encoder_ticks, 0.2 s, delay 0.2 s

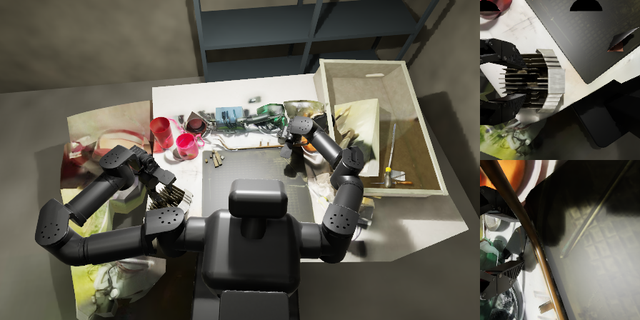R joints -68 -30 77 -58 56 -33 60, 630 -200 10, 41 -12 -91, 29 96 1, 70. L joints -70 108 -74 -135 7 -3 -83, 232 361 173, -8 -10 -99, -85 52 1, 49. Camera -190 30 1275, 47 2 -88, 4 -100 0
1274,1709,2922,1390,2680,1675,2733,70,1248,3274,1203,512,2129,2018,1107,49

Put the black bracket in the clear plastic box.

1239,1720,2950,1439,2715,1597,2652,71,1248,3274,1203,512,2129,2018,1107,49
